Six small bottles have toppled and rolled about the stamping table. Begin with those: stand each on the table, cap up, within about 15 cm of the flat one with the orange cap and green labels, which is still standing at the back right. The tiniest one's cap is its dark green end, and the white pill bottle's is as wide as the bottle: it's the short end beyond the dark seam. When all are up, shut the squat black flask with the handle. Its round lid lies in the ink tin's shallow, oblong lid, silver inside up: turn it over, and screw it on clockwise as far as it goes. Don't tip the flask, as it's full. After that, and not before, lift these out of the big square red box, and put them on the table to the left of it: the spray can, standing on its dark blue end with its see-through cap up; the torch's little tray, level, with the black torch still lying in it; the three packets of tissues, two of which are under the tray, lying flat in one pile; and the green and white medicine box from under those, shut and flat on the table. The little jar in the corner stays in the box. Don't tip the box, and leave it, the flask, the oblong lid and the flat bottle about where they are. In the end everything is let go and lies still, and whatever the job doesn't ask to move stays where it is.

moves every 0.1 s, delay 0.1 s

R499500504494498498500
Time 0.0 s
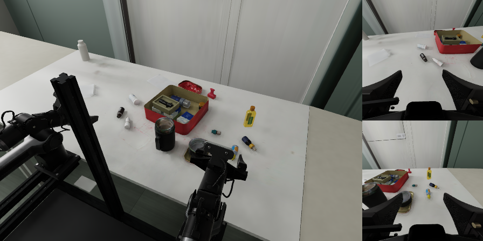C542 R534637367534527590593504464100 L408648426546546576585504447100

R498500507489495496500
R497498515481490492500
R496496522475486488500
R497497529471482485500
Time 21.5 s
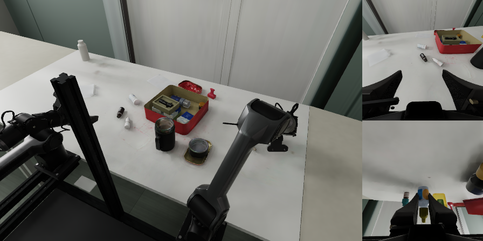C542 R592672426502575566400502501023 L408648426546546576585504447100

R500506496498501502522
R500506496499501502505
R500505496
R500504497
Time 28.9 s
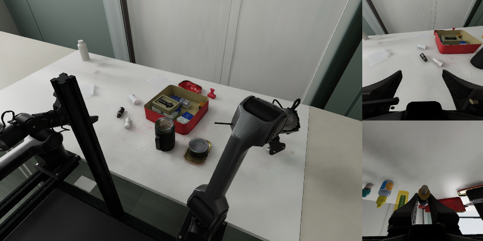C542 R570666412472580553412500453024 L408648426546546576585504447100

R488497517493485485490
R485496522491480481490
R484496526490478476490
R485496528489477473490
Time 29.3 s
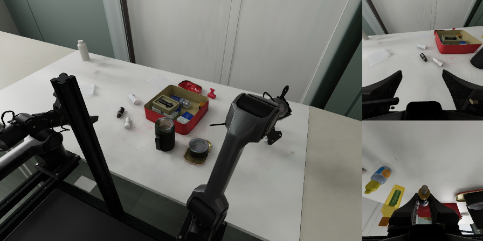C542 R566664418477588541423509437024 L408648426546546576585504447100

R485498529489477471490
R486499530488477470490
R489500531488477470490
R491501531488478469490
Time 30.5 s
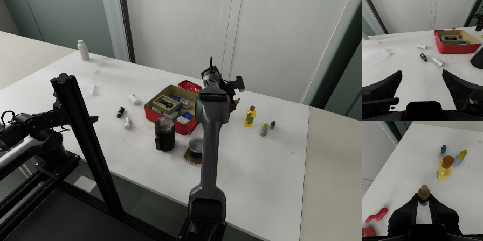C542 R562659454557580518508517402024 L408648426546546576585504447100

R523510529491486472490
R521514527491487474490
R514522519493491482490
R507528512496494489490
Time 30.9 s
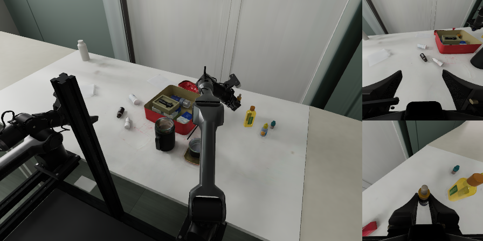C542 R569663462575563521524504403024 L408648426546546576585504447100

R502527507498496495490
R500523507499496498490
R498519505499496499490
R498516504499497499490
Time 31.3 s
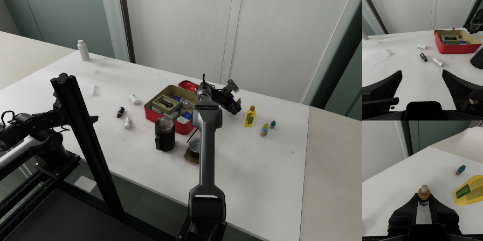C542 R571670464578559521527500404024 L408648426546546576585504447100

R499509503
R499504503
R499502503499497499526
R499502503499497499526
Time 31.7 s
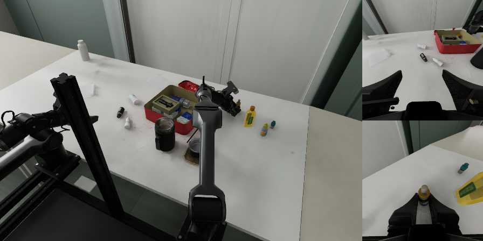C542 R571672464578559522527500404026 L408648426546546576585504447100

R499502503499498499520
R499502503
R499502503
R498504502
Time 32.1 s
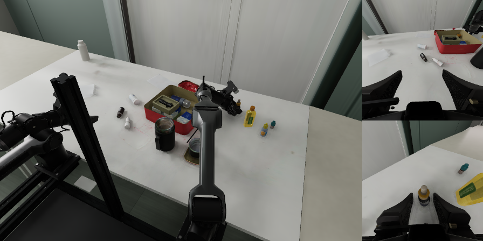C542 R571671464578558522527500404049 L408648426546546576585504447100

R499504502
R499504501
R499503501
R499502501
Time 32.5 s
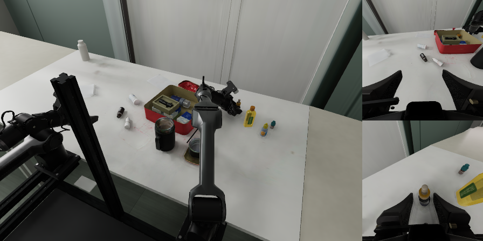C542 R571672464578558522528499404049 L408648426546546576585504447100

R499502500
hold
hold
hold
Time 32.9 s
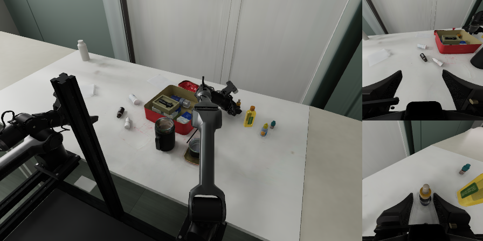C542 R570672465578558523529499404049 L408648426546546576585504447100

hold
R493489497 L502499501495499500500
R485476495 L504498502489498499500
R478456485498497503500 L509496505481496499500
R474438475496496506500 L514493508474494497500
R487436458493493512500 L519493511469492497500
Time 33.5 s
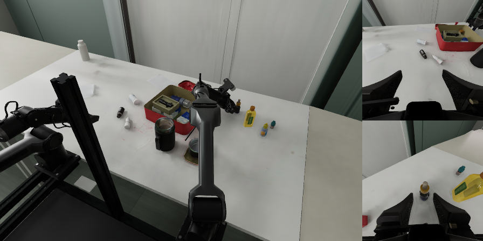C542 R565665463577560524532497405049 L409648426543558569586498448100

R500442446491491515500 L522495513466490497500
R515456436491489516500 L525498516464489498460
R527467432493489516500 L528500517463488498460
R534477432496489514500 L531502518462487498465
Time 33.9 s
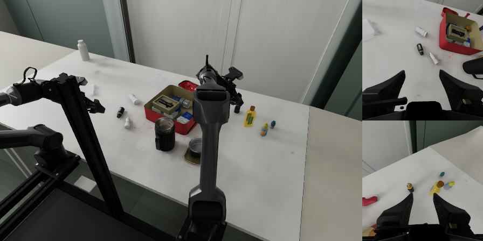C542 R565646445564573525543493410049 L416646431537580547590480462075

R537482433499489513500 L532503519460487498484
R538485434502489509500 L533505519459487499495
R539487435504490506500 L534506519459487499500
R539488435506492502500 L533509515460488500500
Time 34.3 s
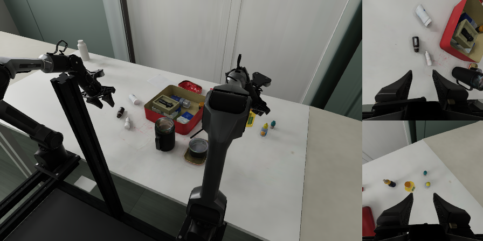C542 R578640421550581529554496416049 L426648438532594512594469488049

R539488436507494499500 L531510513461489500500
R538488438508496495500 L526514506465493501500
R537488441508498493500 L521517500469496501500
R532489449507500491500 L514519494478499501500
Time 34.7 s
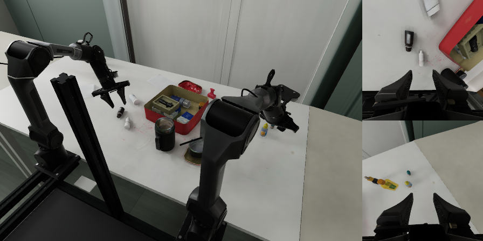C542 R591638398549580536559500419049 L436652444531592478595470511049

R528489457506501491500 L509519491486500501500
R521490468505502492500 L505511492492500500500
R517490476505502492500 L504504495496500500500
R510491487504502495500 L504500496
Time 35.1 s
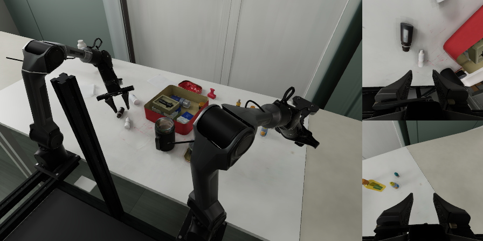C542 R599637384555574539559499419049 L438658443530589465595474516049

R506492494503502497500 L503500496
R504493499503502498500 L503500496
R503493500503502499500 L503500496
R503493500503502499500 L503500496
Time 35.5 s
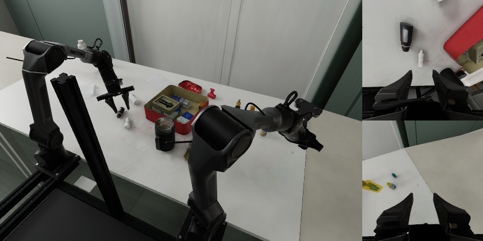C542 R600636382556573539559498419049 L438658443530589465595474516049

R503493499503501499500 L502499497
R502494499503501499500 L501499498
R502495500
R501498501
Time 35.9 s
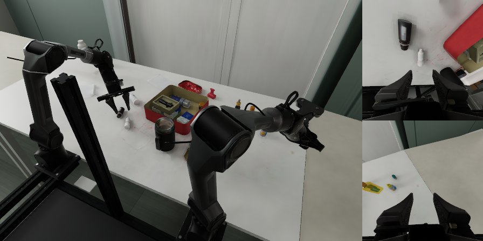C542 R601635381557571540558499418049 L439658442530588464595474516049

hold
hold
hold
L502511496496502501500
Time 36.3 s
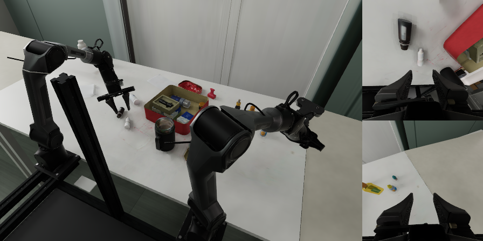C542 R601635381558571540558500418049 L439658442530588463595474516049

L505522492493504502500
L506530490491505502500
L506532489492505501500
L505527492496503500500
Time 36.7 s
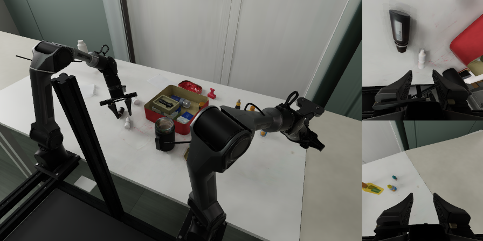C542 R601635381558571541558500418049 L440665439527585455596478516049

L505523495
L503518496
L501515496
L499510497
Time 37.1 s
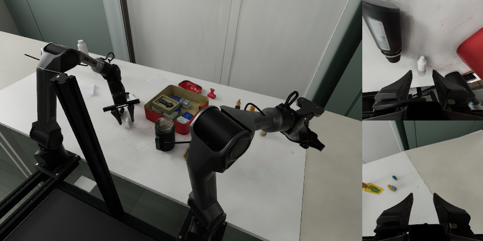C542 R601635381558571541558500418049 L442671438526584452597478515049

L499506498
L499504499
L498503498
L498503499501501500460
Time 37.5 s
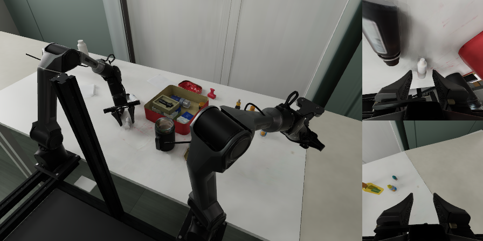C542 R601635381558571541558500418049 L442673438526584452597478515049

L498503499501501500460
L499502499501500500467
L499501499501500500479
L499501499500500500479
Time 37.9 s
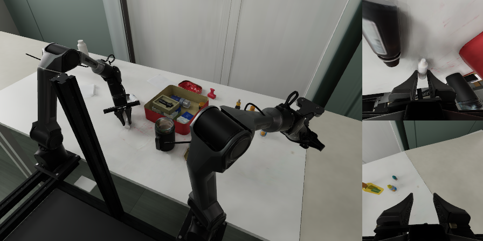C542 R601635381558571541558500418049 L442673437526584453597478514022

L499501499500500500479
L499494499
L499487499
L499480499
L499473499
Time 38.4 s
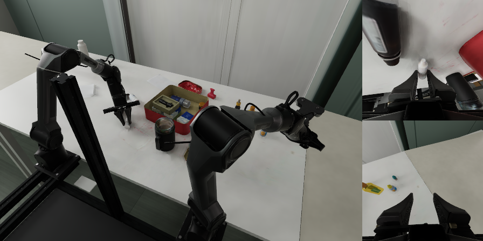C542 R601635381558571541558500418049 L442672437526584453596478514022

L499473500
L500475502
L500482503
L499488503
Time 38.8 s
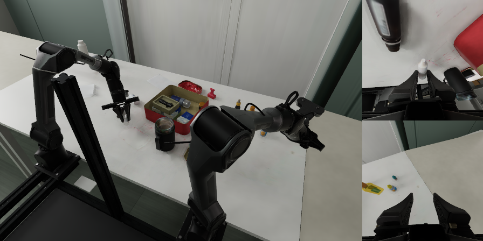C542 R601635381558571541558500418049 L442666436526584452596478514022

L499491503
L499492503
L500492503
L500492503
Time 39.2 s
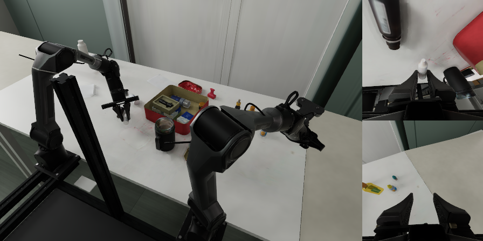C542 R601635381558571541558500418049 L442665436526584452596478514022

L500494503
L499496502
L499498501
hold
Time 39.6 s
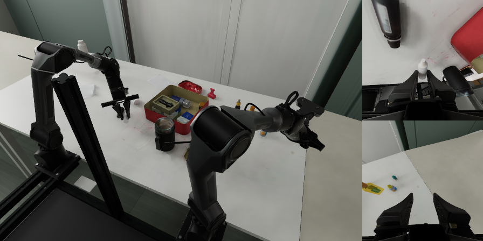C542 R601635381558571541558500418049 L442664437526584453597478514022

hold
hold
L511494498505503500490
L522488496510507499490
L540479493517511497490
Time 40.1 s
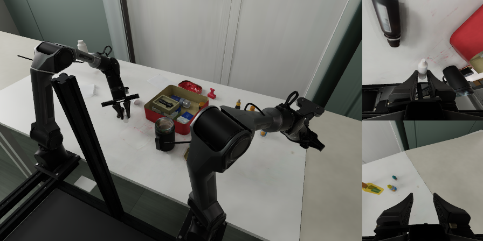C542 R601635381558571541558500418049 L443662436525585454597478512022

L554475491522514495490
L566474491525516493490
L573475492526517491490
L577479493527516490490
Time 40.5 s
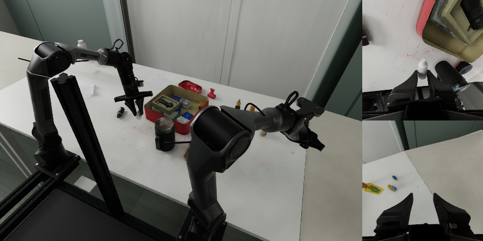C542 R601635381558571541558500418049 L460654433523593470596473488022

L579482494527516489490
L581488493526516488490
L581493492525516488490
L581497489525516488490
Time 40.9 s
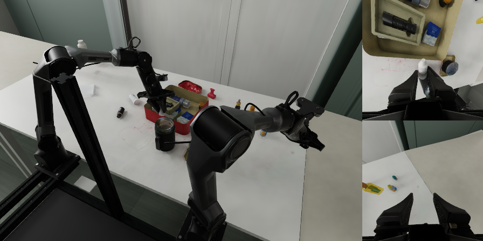C542 R601635381558571541558500418049 L486648429530595493587469461022

L582499486525516487490
L582503484525517486490
L582506482524517485490
L582510480524518485490
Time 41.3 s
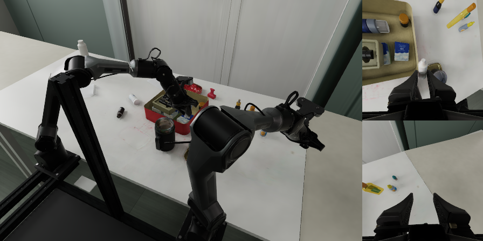C542 R601635381558571541558500418049 L511649424543590511573473437022

L582512478525518484490
L580514477525518483490
L579515475525519481490
L572516475523518481490
